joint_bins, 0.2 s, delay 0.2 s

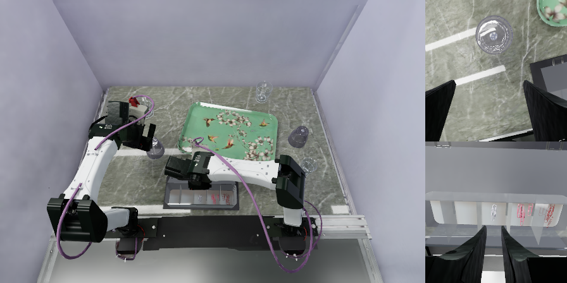R joints 73 108 91 -66 23 71, 139 43 109, 41 1 -91, 2 -100 0, 18. L joints -4 71 63 -48 8 12, 290 276 168, 54 -16 -83, -29 -96 -1, 86. Camera -178 6 948, 52 -1 -86, -1 -100 1

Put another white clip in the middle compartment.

103 130 122 153 106 56 53 128 128 128 128 128 128 255
